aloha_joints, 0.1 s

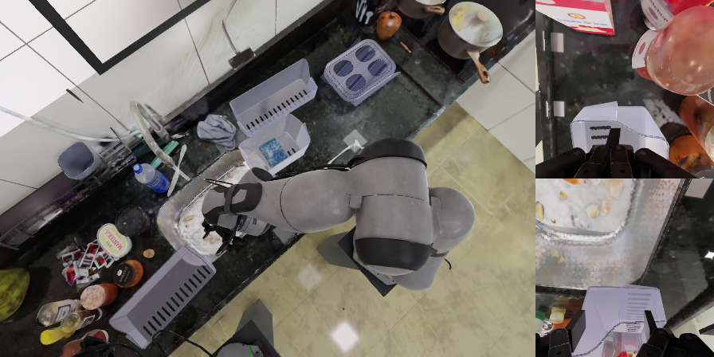R joints 32 18 10 -136 95 148 35, 350 120 78, -7 69 -72, -99 -14 -3, 65. L joints 35 -15 2 -161 -12 146 -48, 301 519 135, 8 -10 -99, 99 10 7, 0. Camera 213 -3 1122, 18 -15 -97, -64 -77 0
[0.619, -0.268, 0.040, -2.815, -0.210, 2.540, -0.843, 0.00, 0.564, 0.313, 0.180, -2.373, 1.656, 2.589, 0.603, 0.74]

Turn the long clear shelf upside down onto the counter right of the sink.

[0.616, -0.260, 0.042, -2.807, -0.229, 2.555, -0.844, 0.00, 0.567, 0.350, 0.183, -2.332, 1.666, 2.585, 0.603, 0.75]
